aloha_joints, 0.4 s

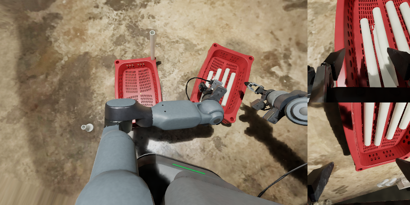R joints -8 31 -60 103 -68 4 -43, 527 -242 223, 59 8 -80, 15 97 20, 100. L joints 31 -69 48 -89 -71 15 -58, 504 -34 162, 71 -13 -70, -22 -97 -5, 69. Camera 156 204 903, 22 6 -97, 26 -97 0
[0.535, -1.200, 0.843, -1.554, -1.232, 0.267, -1.009, 0.68, -0.137, 0.544, -1.044, 1.792, -1.179, 0.070, -0.742, 0.99]

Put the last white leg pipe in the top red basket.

[0.562, -0.978, 0.787, -1.701, -1.177, 0.247, -0.830, 0.69, -0.137, 0.544, -1.044, 1.792, -1.179, 0.070, -0.742, 1.00]
